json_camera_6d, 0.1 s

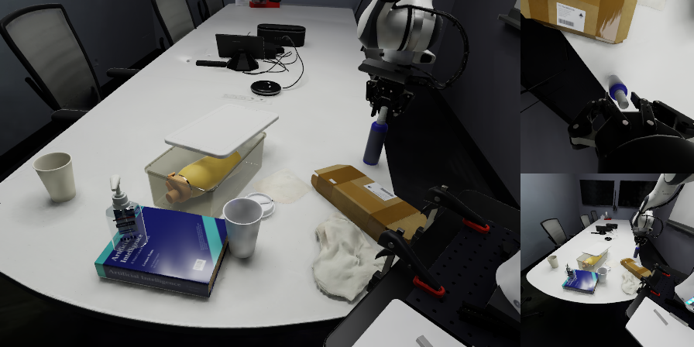R 365 -169 1052, -5 81 58, -70 -44 56, 56. Camera 610, 5 -82 -57
{"arm": {"position": [0.365, -0.169, 1.052], "rotation": [-0.715, 0.377, -0.589, -0.698, -0.442, 0.564], "gripper": 0.056}}

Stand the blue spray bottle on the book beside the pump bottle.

{"arm": {"position": [0.365, -0.168, 1.056], "rotation": [-0.714, 0.376, -0.591, -0.699, -0.438, 0.566], "gripper": 0.056}}
